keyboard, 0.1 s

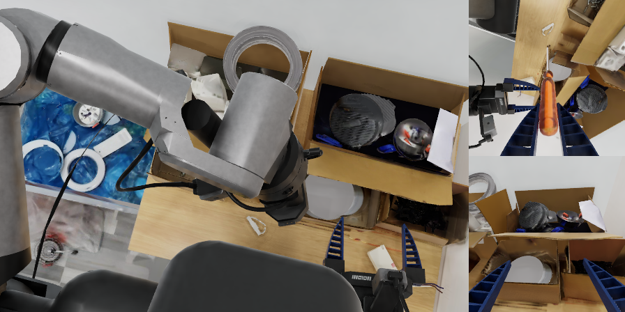R 235 1000 72, 9 26 96, 99 5 -11, 102. L 87 859 120, 26 96 -6, -14 9 99, 23. Camera 1146, 0 98 20, 100 0 0

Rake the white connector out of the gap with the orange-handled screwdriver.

L> d9 r12 w3 i1 e1 x23
